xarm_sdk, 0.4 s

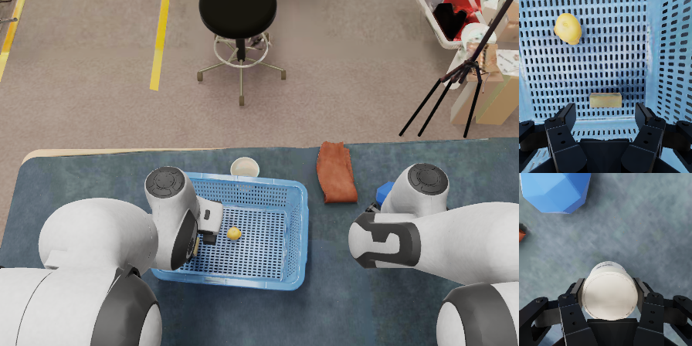R 390 -257 75, 0 0 -100, -70 -71 0, 50. L 388 199 65, 0 -1 -100, -99 13 0, 65. Camera 42 30 1137, 44 1 -90, 0 -100 -1
right.set_servo_cartesian([390.3, -256.8, 75.0, 179.8, -0.2, -44.4])
right.set_gripper_position(501)
left.set_servo_cartesian([388.4, 199.3, 65.1, 179.8, -0.4, -97.3])
left.set_gripper_position(648)

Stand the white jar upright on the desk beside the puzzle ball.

right.set_servo_cartesian([392.6, -261.0, 67.4, 179.8, -0.2, -44.2])
right.set_gripper_position(102)
left.set_servo_cartesian([388.4, 199.3, 65.1, 179.7, -0.4, -97.3])
left.set_gripper_position(649)
